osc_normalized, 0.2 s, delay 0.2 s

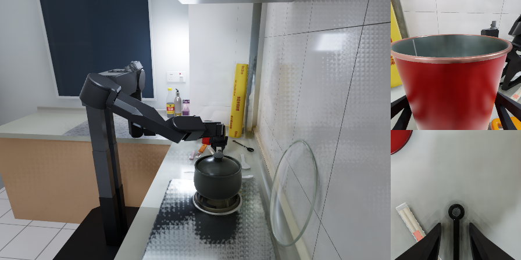R 507 161 13, 5 34 -94, 99 -13 1, 35. L 428 305 68, 97 -25 -1, -25 -97 0, 100. Camera 516 -1138 614, -11 93 -34, 99 11 0

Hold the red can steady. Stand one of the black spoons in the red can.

[0.001, -0.004, 0.002, -0.006, -0.002, 0.002, 0.83, 0.001, 0.004, -0.005, -0.001, 0.011, 0.008, -0.55]
